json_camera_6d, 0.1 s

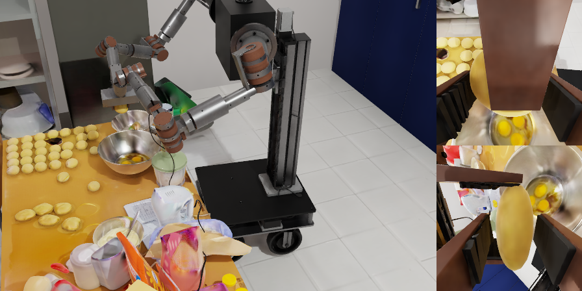R -408 -179 2090, 21 95 -25, -19 29 94, 38. L -408 -167 2076, -19 28 94, 96 -16 24, 55. Base. Head 18 54. Camera 1282, 0 -83 -56
{"right": {"position": [-0.408, -0.179, 2.090], "rotation": [-0.959, 0.150, -0.242, -0.192, 0.288, 0.938], "gripper": 0.038}, "left": {"position": [-0.408, -0.167, 2.076], "rotation": [-0.219, -0.947, 0.235, 0.958, -0.163, 0.237], "gripper": 0.055}, "base": [0.000, 0.000, 0.000], "head": [0.313, 0.943]}

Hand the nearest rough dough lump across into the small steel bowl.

{"right": {"position": [-0.408, -0.176, 2.090], "rotation": [-0.959, 0.151, -0.241, -0.191, 0.288, 0.939], "gripper": 0.036}, "left": {"position": [-0.408, -0.167, 2.076], "rotation": [-0.220, -0.947, 0.235, 0.958, -0.164, 0.236], "gripper": 0.054}, "base": [0.000, 0.000, 0.001], "head": [0.313, 0.943]}
